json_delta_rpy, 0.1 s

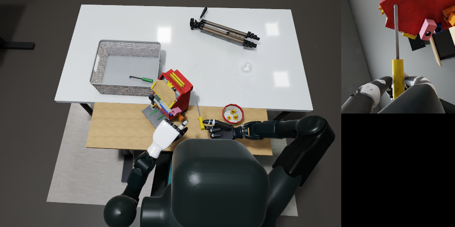R 358 -63 239, 36 91 22, -29 33 -90, 17, tips -31 63 213, -23 98 207, -28 67 143, -46 80 131, -69 90 130. L 339 3 269, 58 -78 -24, 35 -2 94, 33, tips 7 67 219, 1 119 214, 16 73 152, 34 84 140, 58 94 142. Camera 22 49 1137, 39 3 -92, 3 -100 -1

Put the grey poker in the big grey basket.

{"right": {"position": {"x": -0.3, "y": -0.1, "z": -0.7}, "grip": 0.00}, "left": {"position": {"x": -0.1, "y": -3.7, "z": 0.0}, "rotation": {"roll": -0.3, "pitch": -1.1, "yaw": 0.0}, "grip": 0.42}}
